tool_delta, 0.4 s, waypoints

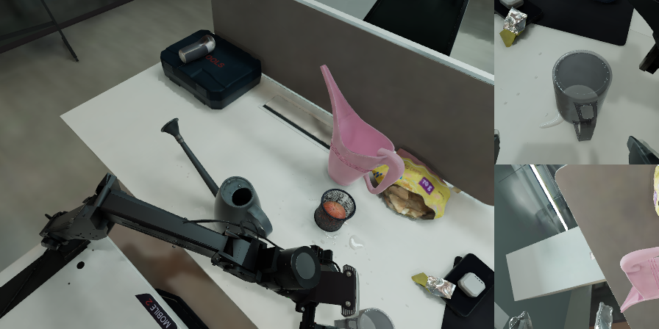R 314 524 -10, 62 -18 76, -23 89 40, 41. L 186 585 67, 80 56 -21, -25 0 -97, 87. Camera 732, 1 83 56, 100 -1 0

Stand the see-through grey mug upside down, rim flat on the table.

done
